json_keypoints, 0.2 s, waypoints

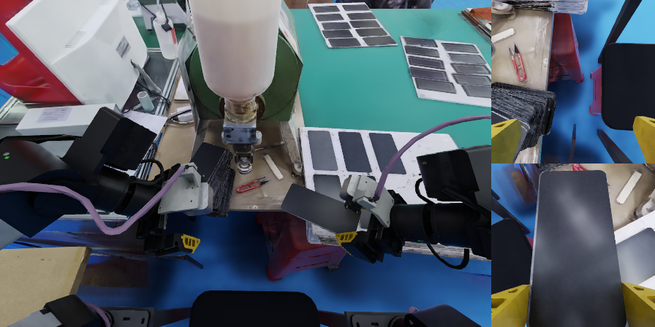R 193 -191 151, 29 52 -80, 88 -47 2, 71. L 191 106 176, 6 -59 -80, -100 -8 -2, 91. Camera 58 5 561, 54 2 -84, 2 -100 -1
{"right": {"points": [157.6, -252.9, 247.9, 152.7, -169.4, 150.6, 232.9, -211.9, 152.4]}, "left": {"points": [183.7, 176.7, 273.0, 136.2, 101.5, 175.1, 246.8, 110.0, 177.8]}}

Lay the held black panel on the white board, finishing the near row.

{"right": {"points": [148.4, -277.4, 236.8, 168.1, -195.9, 141.1, 231.3, -251.7, 143.8]}, "left": {"points": [176.2, 197.6, 277.7, 123.5, 122.8, 182.3, 234.3, 127.3, 182.0]}}
